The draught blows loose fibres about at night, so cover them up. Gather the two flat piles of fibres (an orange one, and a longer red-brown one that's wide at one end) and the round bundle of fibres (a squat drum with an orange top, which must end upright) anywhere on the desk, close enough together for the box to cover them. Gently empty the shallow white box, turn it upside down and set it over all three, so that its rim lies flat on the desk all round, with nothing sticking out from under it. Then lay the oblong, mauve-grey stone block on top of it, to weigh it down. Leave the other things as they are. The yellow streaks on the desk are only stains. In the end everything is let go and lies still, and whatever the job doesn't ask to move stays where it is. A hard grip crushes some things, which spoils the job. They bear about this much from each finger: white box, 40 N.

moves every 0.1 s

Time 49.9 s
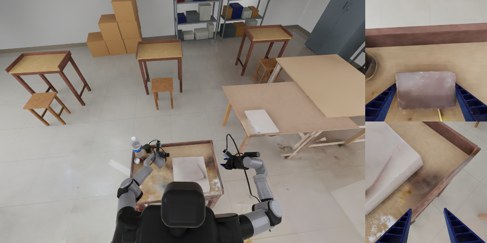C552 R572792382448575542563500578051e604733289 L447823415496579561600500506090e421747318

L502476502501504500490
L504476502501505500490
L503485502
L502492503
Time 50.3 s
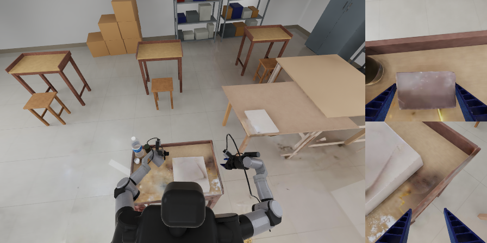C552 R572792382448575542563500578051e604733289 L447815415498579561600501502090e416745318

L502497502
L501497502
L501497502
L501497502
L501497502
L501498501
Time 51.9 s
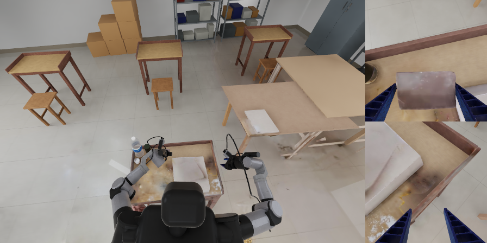C552 R572792382448575542563500578051e604733289 L458801408508578562599500487090e411743317

L530499476499508501490
L521499484499505500490
L521500484500505500490
L525501480500507500490
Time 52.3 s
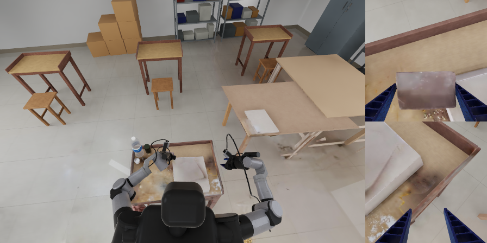C552 R572792382448575542563500578051e604733289 L467800401513579561598501478090e411744317

L533502475499509499490
L521501484500505500490
L521502484500505500490
L525501480500507500490
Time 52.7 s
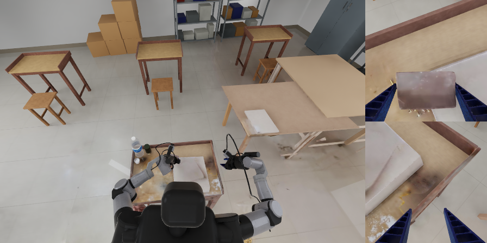C552 R572792382448575542563500578051e604733289 L476801396517578560596500471090e413746316

L532501476499509500490
L520501484500505500490
L521500484500505500490
L525501480500507501490
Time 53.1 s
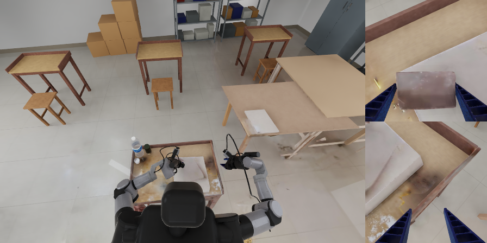C552 R572792382448575542563500578051e604733289 L485801389522579558593500463090e415747316

L533501476500509500490
L521500485500506500490
L521501484499505500490
L525502481500507500490
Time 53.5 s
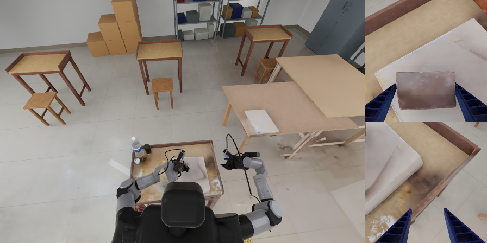C552 R572792382448575542563500578051e604733289 L497801381528579555589500454090e420749316

L530502478500508500490
L520502484500505500490
L516506488500504500490
L512510491500503500490
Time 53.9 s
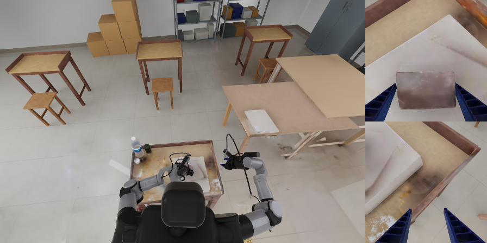C552 R572792382448575542563500578051e604733289 L505802375533578553585500447090e423750316

L510512491499503500490
L507510493
L506509494500502501490
L506507495
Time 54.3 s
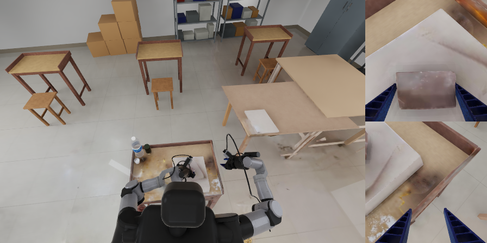C552 R572792382448575542563500578051e604733289 L508805373534579552584500445090e425751315

L505506496
L505506496500501500490
L504506496499502500490
L504506496
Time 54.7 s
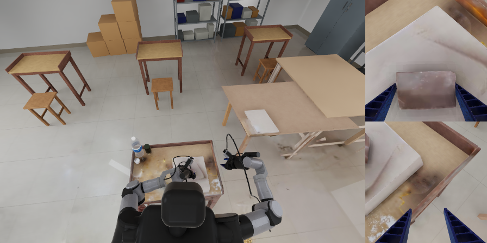C552 R572792382448575542563500578051e604733289 L510808372534579551583500444090e426752315

L504504496
L503502497
L501502499
hold
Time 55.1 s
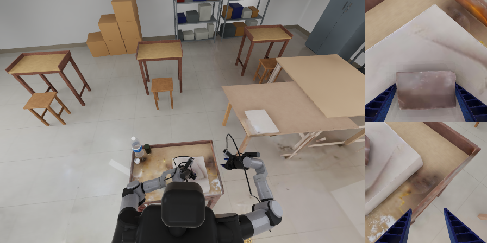C552 R572792382448575542563500578051e604733289 L510808371535579551582500443090e426752315

hold
hold
hold
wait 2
L500500500500500500514
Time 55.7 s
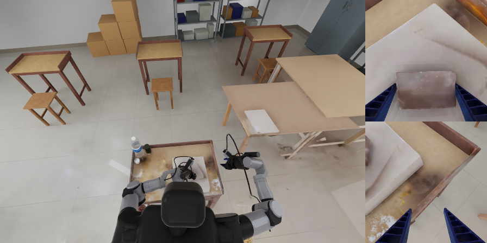C552 R572792382448575542563500578051e604733289 L510809371535579550582500443091e427752315

L500500500500500500514
L500500499500500500513
hold
hold
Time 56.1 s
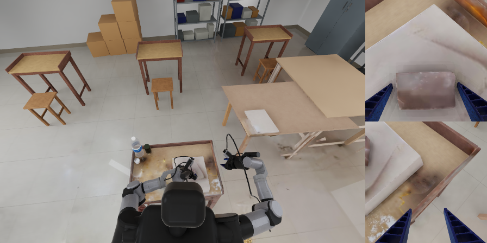C552 R572792382448575542563500578051e604733289 L511808371535579551582500443103e427752315

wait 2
L500492500
L500483500
L498465500
L495453499
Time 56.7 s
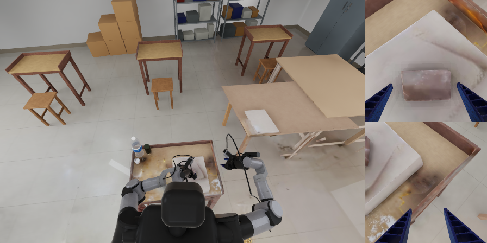C552 R572792382448575542563500578051e604733289 L510802370534580550582500443103e426750316

L490448497
L486450494
L487464494
L491475496
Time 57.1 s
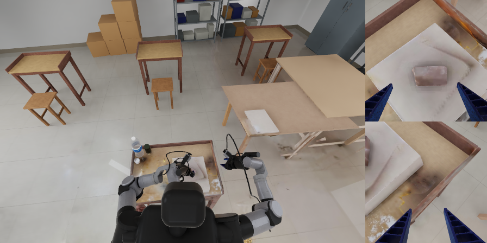C552 R572792382448575542563500578051e604733289 L504783368534579550582500443103e422745320

L494488498
L498494501
L500499501
hold
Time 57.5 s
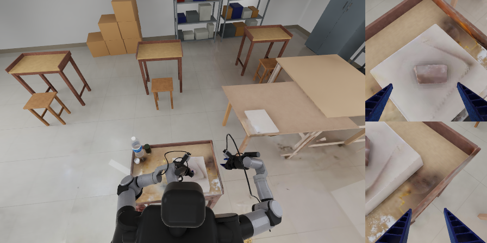C552 R572792382448575542563500578051e604733289 L504781367535579550582500443103e421744321

hold
hold
hold
hold
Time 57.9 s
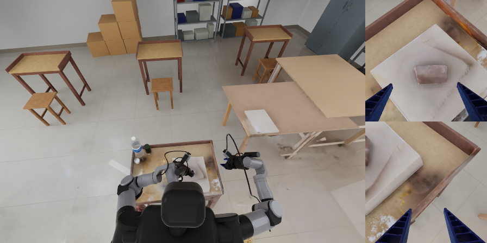C552 R572792382448575542563500578051e604733289 L504781367535579551582500443103e421744321

hold
hold
hold
hold
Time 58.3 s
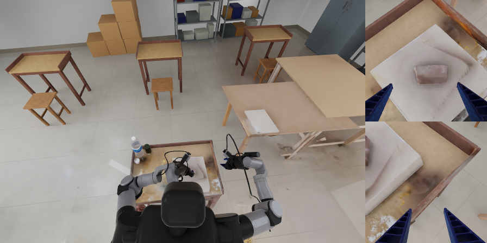C552 R572792382448575542563500578051e604733289 L504781368535579551582500443103e421744321

hold
hold
hold
hold
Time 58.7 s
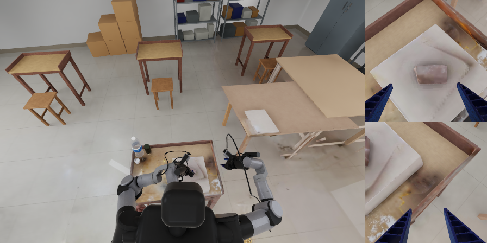C552 R572792382448575542563500578051e604733289 L504781368535579551582500443103e421744321

done
